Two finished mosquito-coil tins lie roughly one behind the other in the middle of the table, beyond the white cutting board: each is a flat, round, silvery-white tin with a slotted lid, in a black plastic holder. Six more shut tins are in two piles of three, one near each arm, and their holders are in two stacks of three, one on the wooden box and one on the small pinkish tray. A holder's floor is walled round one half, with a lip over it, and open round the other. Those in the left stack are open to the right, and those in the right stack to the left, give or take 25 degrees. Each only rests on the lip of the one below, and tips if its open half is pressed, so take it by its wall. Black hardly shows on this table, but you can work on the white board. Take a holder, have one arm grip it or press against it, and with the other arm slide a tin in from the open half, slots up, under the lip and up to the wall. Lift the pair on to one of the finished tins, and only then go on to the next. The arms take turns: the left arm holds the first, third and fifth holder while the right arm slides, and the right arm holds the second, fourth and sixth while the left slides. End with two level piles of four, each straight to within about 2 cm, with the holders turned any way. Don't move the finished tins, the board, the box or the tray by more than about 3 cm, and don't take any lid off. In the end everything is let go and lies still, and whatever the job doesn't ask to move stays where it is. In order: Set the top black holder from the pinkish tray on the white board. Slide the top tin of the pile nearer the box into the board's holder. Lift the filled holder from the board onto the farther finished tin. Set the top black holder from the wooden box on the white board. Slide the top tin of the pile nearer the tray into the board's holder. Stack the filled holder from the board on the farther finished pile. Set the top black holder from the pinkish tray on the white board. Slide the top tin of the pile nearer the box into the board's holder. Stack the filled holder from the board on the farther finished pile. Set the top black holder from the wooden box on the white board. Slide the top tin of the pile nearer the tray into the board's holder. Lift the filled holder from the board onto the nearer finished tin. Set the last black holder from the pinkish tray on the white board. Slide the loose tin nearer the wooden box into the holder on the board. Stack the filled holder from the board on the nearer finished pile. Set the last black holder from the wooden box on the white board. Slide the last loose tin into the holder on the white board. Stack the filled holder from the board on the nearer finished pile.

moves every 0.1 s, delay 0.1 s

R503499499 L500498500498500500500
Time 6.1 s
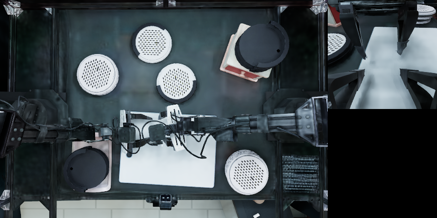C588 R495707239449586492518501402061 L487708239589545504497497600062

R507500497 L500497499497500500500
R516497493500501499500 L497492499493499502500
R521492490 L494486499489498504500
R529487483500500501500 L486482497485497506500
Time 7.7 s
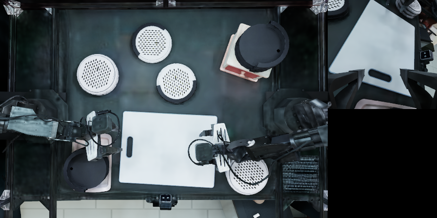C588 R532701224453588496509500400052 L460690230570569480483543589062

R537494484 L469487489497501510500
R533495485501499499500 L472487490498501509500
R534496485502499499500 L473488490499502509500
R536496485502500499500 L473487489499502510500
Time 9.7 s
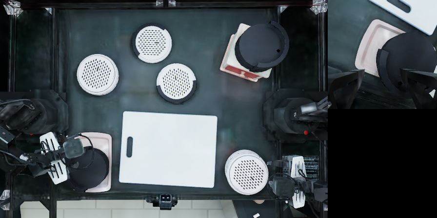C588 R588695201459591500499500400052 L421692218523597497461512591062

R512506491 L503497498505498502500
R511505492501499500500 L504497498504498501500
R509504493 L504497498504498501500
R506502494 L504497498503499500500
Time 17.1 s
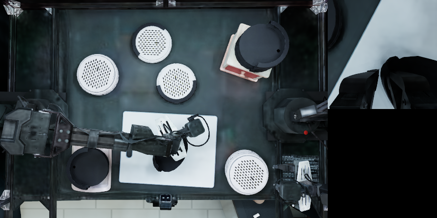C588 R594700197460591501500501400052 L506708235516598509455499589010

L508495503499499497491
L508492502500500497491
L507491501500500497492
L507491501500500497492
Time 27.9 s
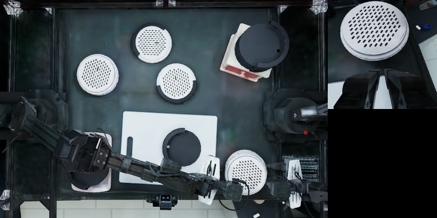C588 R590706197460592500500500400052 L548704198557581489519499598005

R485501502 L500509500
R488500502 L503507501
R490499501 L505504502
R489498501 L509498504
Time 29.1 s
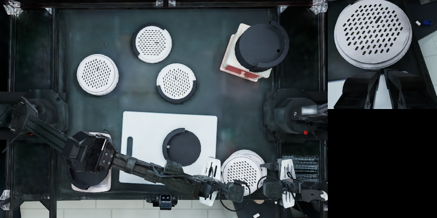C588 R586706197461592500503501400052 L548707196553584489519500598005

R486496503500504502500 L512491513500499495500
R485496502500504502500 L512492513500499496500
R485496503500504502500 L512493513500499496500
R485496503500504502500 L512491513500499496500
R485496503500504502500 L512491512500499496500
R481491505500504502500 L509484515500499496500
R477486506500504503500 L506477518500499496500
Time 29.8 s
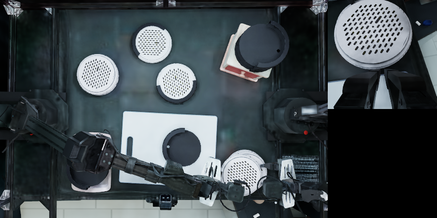C588 R586706197462592500503501400052 L548707196553584489519500598005

R466473513500505503500 L496462524500500497500
R457462516499506503500 L489447530500500496500
R453465520499507502500 L484445534499500495500
R451472523499508503500 L482452537499500494500
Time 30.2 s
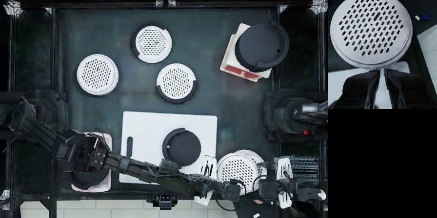C588 R579699200462593501503502400052 L541702199549587489521500598005

R455478522498507503500 L484463535499500494500
R453484522498507504500 L483473534499500494500
R451490522498507504500 L480483533500500495500
R454493520498506504500 L483487530500500495500
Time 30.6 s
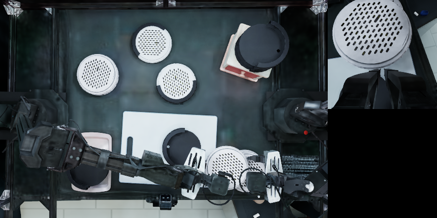C588 R569695206463593503500503400052 L531695207548587488523500597005

R455500518498506504500 L484496528500500496500
R455506518498506505500 L484502527499501496500
R455510518499505505500 L484506525499501496500
R465505514499504505500 L494500520499500495500
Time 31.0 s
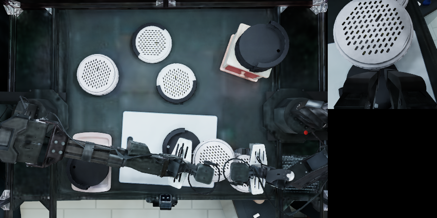C588 R558698211463593503495502400052 L520699213546588488525500597005

R471506514500502504500 L499500517499499494500
R473508513500502504500 L501501515499500494500
R473509513500502504500 L502501515500500494500
R475508513500502504500 L503499515500499495500
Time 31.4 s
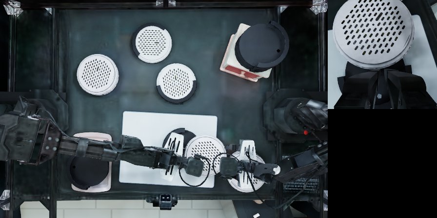C588 R553703214463593504494502400052 L515705217545588487526501597005

R477505511500502504500 L506495513499499494500
R479503511500502504500 L508493512499499494500
R481498509499502504500 L510490511499499494500
R482498508499502504500 L511490511499499494500
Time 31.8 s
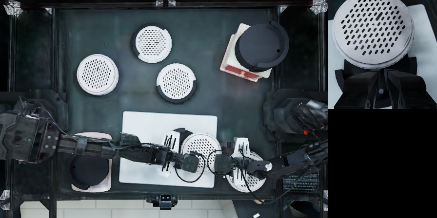C588 R550707215463593505493502400052 L512709218544589487526501597005

R482499508499502504500 L510491510499499494500
R481500509499502504500 L510491511499499493500
R481500509499502504500 L510492511499499493500
R483498509499502504500 L512489510500499493500
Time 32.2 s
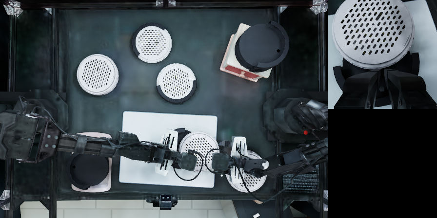C588 R548709216463593505493502400052 L510711219544589487526501596005

R484495507499502504500 L513486509500499493500
R485494506499502504500 L514485508499499494500
R486494506499502503500 L515484508499499494500
R486494506499502503500 L514484508499499494500
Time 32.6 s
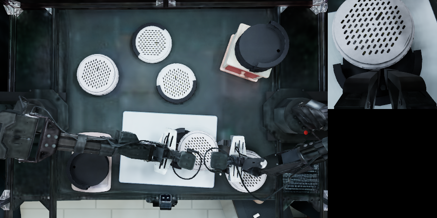C588 R548710217463593505493503400052 L510711220544589487526501596004

R486493506499502504500 L514485507499499494500
R486493505499502504500 L514485507499499494500
R486493506499502504500 L515484507500499493500
R486493505499501504500 L515484507500499493500
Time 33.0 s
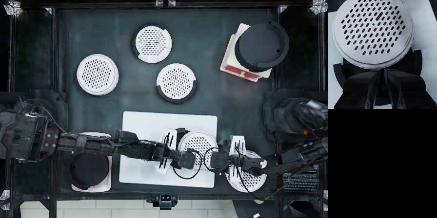C588 R548710217463593505493503400052 L510711220544589487526501596004

R486493505499502504500 L514484507499499494500
R486493505499501504500 L514484506499499494500
R485492505499501504500 L514484507499499494500
R487496506499501504500 L516487507499499493500
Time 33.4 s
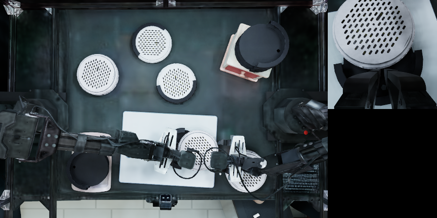C588 R548710217463593505493503400052 L510711220544589487526501597004

R488499508499501503500 L517490508499499493500
R491501506499502504500 L513495507500499494500
R494502504499502504500 L508500506500499494500
R498501502498502504500 L503501503500499494500
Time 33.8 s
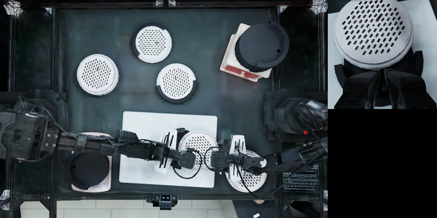C588 R548711217462593505493503400052 L510712220545588487526501597004

R502501500499501503500 L497501500499500495500
L495486500500499497500
R501500500 L492473500
R500500500499500502500 L479475500501496502500
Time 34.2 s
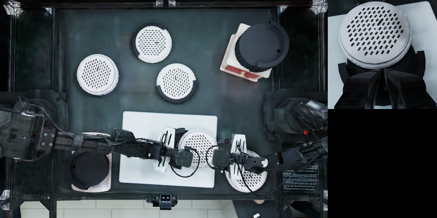C588 R549712218460592506491502400052 L510709221550586488525500597004

R498500499499500503500 L466485501501494505500
R498501499 L458500501501493507500
R499501499500499502500 L456510502501493507500
R501502500 L468511502502495505500
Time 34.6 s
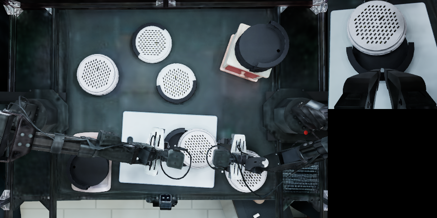C588 R548712218458590505491502400052 L500704221547588492516501599004

L479520501502498504500
L484530502501499503500
L493528501501499503500
L501523501501499503500
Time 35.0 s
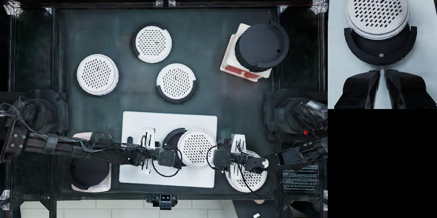C588 R548713218457590505491502400052 L494708222546589494512500599004

R500501499 L509516500501500503500
R498500500 L516510498
R491500501 L513507499
R484500502 L508506500
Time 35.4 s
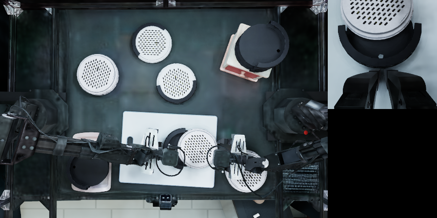C588 R548713217457590505492502400052 L496712221544589494512500599004

R474498502 L505506502
R469497503 L504506502
R471496502 L504505503
R474495502 L504504503
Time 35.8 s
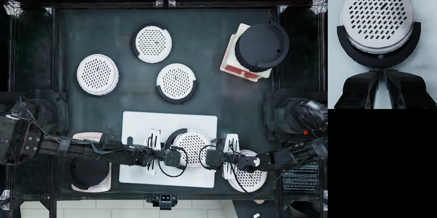C588 R542714218458591505492502400052 L498712220544590494512500599004

R478494502 L504504503
R481493501 L503504504
R483493502 L503504503
R484493502 L503503504
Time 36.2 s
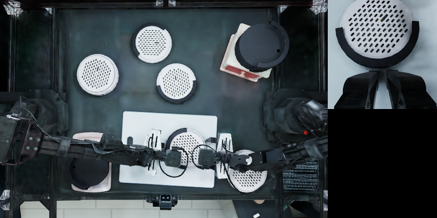C588 R537714219459591505492502400052 L498712220544590494512500599004

R484492503499501502500 L505501505
R483491503499501503500 L507497504
R482490504499501503500 L508495505
R483490503499502503500 L509494505
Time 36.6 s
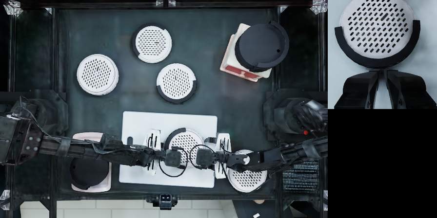C588 R536714219459591505493503400052 L497712220542591495512500599004

R484489503499502503500 L510494505
R485490502498501504500 L511493505
R485490502498501504500 L511494505
R486491503499501503500 L512494505500500497500
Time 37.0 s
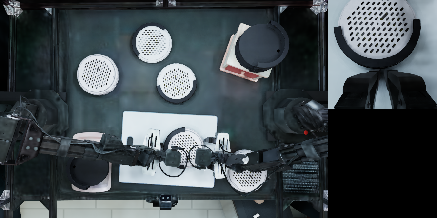C588 R535713219460591506493503400052 L497712220541591495512500599004

R486491503499501503500 L512494505500500497500
R486490502498502504500 L512494504500499497500
R486490502499501504500 L512494504499499497500
R485490502499501504500 L512494504500499497500
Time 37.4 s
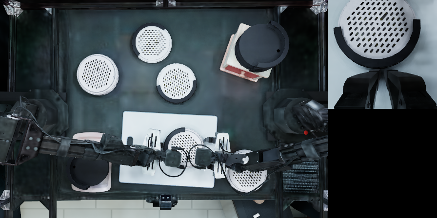C588 R535713219460591505493503400052 L496712221540591495513500599004

R486490502499501504500 L512494504500499497500
R486487504498501504500 L512491506500500497500
R485484505498501504500 L514488508499499496500
R482470516498501504500 L511476518499499496500
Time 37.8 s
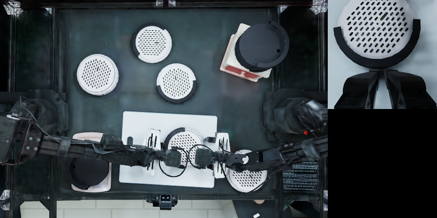C588 R535713219460591506493503400052 L496712221540592495513500599004

R478457525498502504500 L508464527499498496500
R474455533497503505500 L504462536499498496500
R472458538497503506500 L501467540499497496500
R471461540497503506500 L499472543500497496500
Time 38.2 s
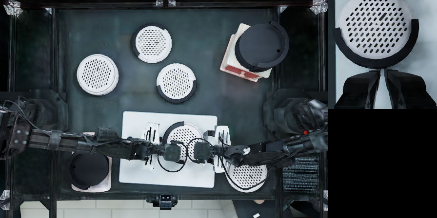C588 R534706227462592506496504400052 L495704228540592495513500599004

R473467528497504507500 L502479531500498496500
R472473530497503508500 L501485531499498496500
R470476534498502508500 L499490533499498496500
R468477542498502508500 L497491540500498496500
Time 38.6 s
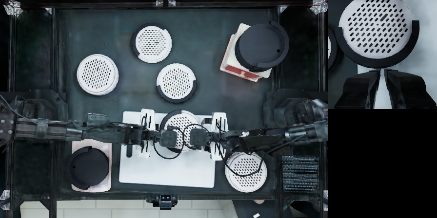C588 R531702237464593505495504400052 L492699239540592495512500599004

R469478544498502508500 L497494543500497496500
R468480545498502508500 L497495542499498496500
R468482543498502508500 L496495541499498496500
R468482543499501508500 L495496541499498497500
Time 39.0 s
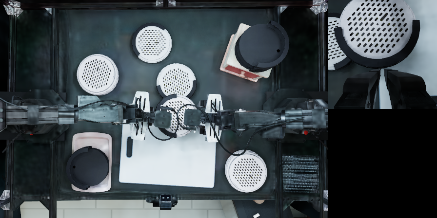C588 R527701252464593504496503400052 L488699253540592496511500599004

R468483543499501508500 L496496541500497496500
R468483543499501508500 L496497539500498496500
R468482542500501508500 L496497538500498497500
R468482542500501508500 L497496539500498496500
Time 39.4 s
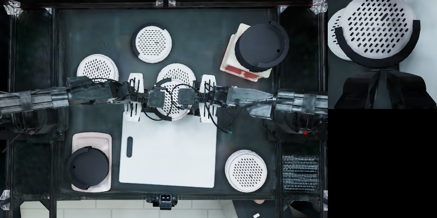C588 R523701266464593503496502400052 L484699267540591497509500600004

R468482540500500508500 L497496537499498497500
R468482539500500508500 L496496537499498497500
R467482540500500508500 L497495537499498497500
R468482538501500508500 L498496535499498497500
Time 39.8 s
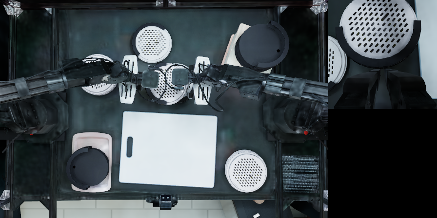C588 R518701280463593502496501400052 L479699281540591497508500600004

R469482538501500508500 L499496536500498497500
R469482539501499507500 L501496537500499496500
R470483537501499507500 L503497536499499496500
R469482537501499507500 L503498536499498497500
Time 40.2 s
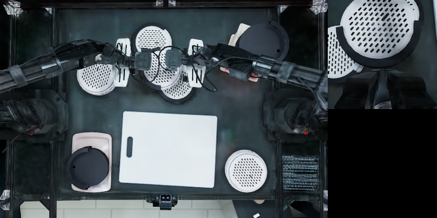C588 R513701294463593502497501400052 L474699294541591498506499600004

R467482536501499507500 L504497535499498497500
R468482532501499507500 L506497533499499497500
R472480520501499507500 L509496520499500497500
R473483514501498507500 L512499514499501496500
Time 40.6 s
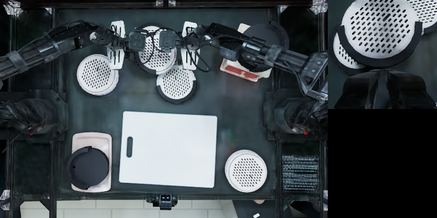C588 R509701307463593502496501400052 L470699308541591499504499600004

R472484512501498508500 L513502511499501496500
R472486512501498508500 L513502512499500496500
R473484509502498508500 L514501510499501496500
R473483506502498508500 L515500507499501496500
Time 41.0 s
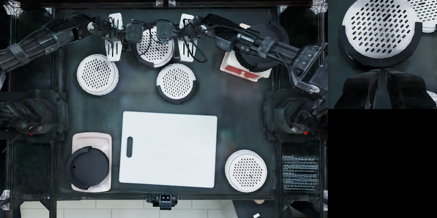C588 R507703314463593501497500400052 L468701314541591499503499600004

R474481501502498508500 L517499501499501496500
R475481498501498508500 L518500499500501496500
R475483497501498508500 L518501498500501496500
R475484498501498508500 L518502499499501496500
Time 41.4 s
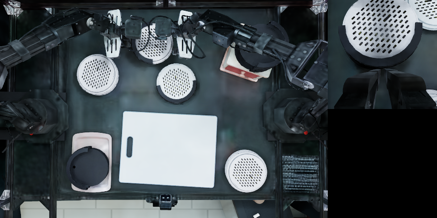C588 R506705316463593501497500400052 L467702317541591499503499600004

R474484498502498508500 L518503499499502496500
R474484499502498508500 L518503500499502496500
R475482497502498508500 L518500498500501496500
R476479496502498508500 L519498496500501496500
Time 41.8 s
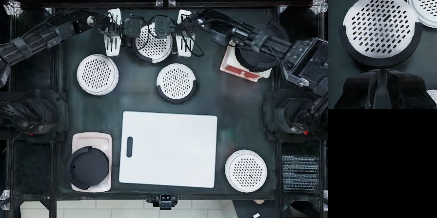C588 R506707318463593501497499400052 L466704318541591499503500600004

R476478494502498508500 L519497495500501496500
R475478493502498508500 L518497494499501496500
R475477493502498508500 L518497494499501496500
R476478493502498508500 L519497494499502496500
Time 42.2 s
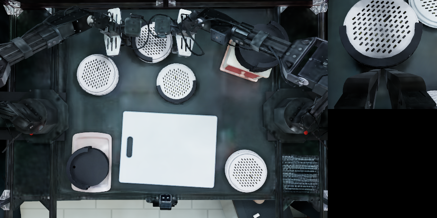C588 R506707318463593501497500400052 L467704319542591500502499600004

R476477493503498508500 L519498493500502496500
R476477493503498508500 L518498494500502497500
R475478492502498508500 L518498493499502497500
R476478491502498508500 L518497492499502497500
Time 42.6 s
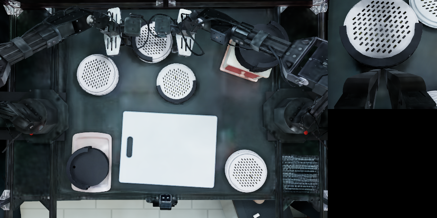C588 R506707319463593501497500400052 L467704319542591500502499600004

R475477492502498508500 L518498493499502497500
R475478492502498508500 L518498493499502497500
R475477492502498508500 L518498493499502497500
R474479493502498508500 L517499495499502496500
R471482495502498508500 L515501496499502496500
R472484495502498508500 L515504496499501497500
R473485495502498508500 L515507495
R485488498502497507500 L507510495
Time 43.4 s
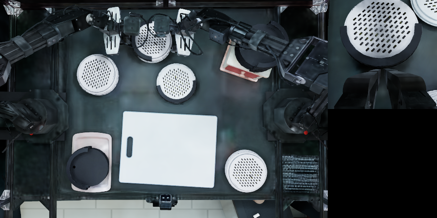C588 R505709319463593501496500400052 L466705320542591500503499600004

R496491503502498507500 L497513496499501499500
R503492501502498507500 L492512495
R509490500502499505500 L487510496
R512480503502502504500 L485507495
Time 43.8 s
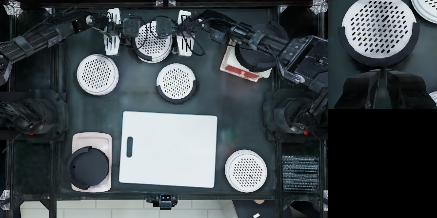C588 R506711319461592500500500400052 L466707320544590500505498600004

R512473507502504504500 L485502496498500500500
R518464509502506503500 L485498493
R523459508502508501500 L483495491
R528455508502510501500 L481493490498501501500
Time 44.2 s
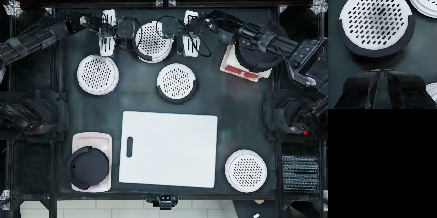C588 R512707318461592501496500400052 L461706319544590499505498600004

R530455506502510501500 L480494489
R530457505502509501500 L480495489
R530458505502509500510 L479494488498502501540
R531458505502510500510 L478493487498502501540
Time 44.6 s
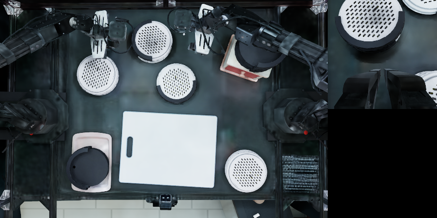C588 R522697319464593506486500401053 L456701316544590499507498600011

R532458505501510500506 L477492487498502501532
R523468504501507501500 L482497490498501501513
R523469504501507501500 L481498489497501502500
R526466503501508500500 L480498487497502502500
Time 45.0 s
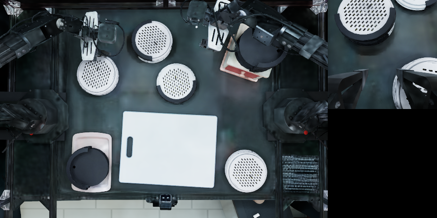C588 R531687319467594509477501403061 L450697313544590499509497600049

R531461503501509500500 L477496487497502502500
R523469504501507501500 L482500490497501501500
R524470504501508500500 L482501489497501501500
R527468503501509500500 L480501487497501501500
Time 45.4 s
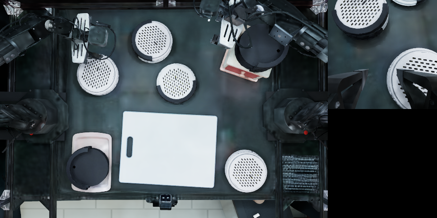C588 R539679319470595511469501405061 L444694310543590498512497599049

R532462503501509500500 L477499486497502502500
R523471504501507501500 L482503489497501502500
R523471503501508501500 L482503488497501501500
R527468503501509501500 L479504486496502501500
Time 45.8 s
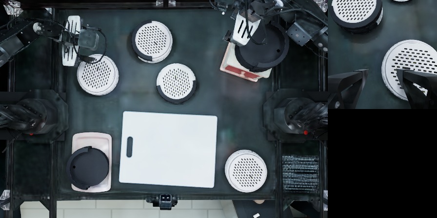C588 R549672319474596512461501408061 L438691307542591498514496599049

R530467504502509501500 L477503486496502501500
R534470505502511500500 L475505484496502502500
R536472504501512500500 L473507483497502502500
R530477503501510500500 L477508485496501501500
